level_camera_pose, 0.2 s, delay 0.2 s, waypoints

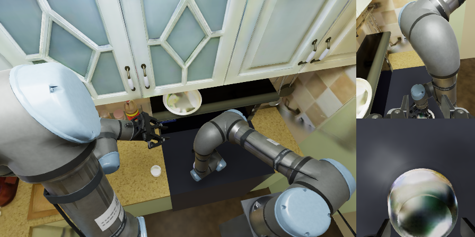R 187 1452 519, 0 100 0, 67 0 74, 88. L -52 755 402, 78 58 25, 18 17 -97, 45. Camera 1561, 0 85 53, 100 0 0
R547863380500600500567500574088 L487689351578558525518517403045

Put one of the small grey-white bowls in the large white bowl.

R547866380501600500567500574088 L487689351578558524518516403045
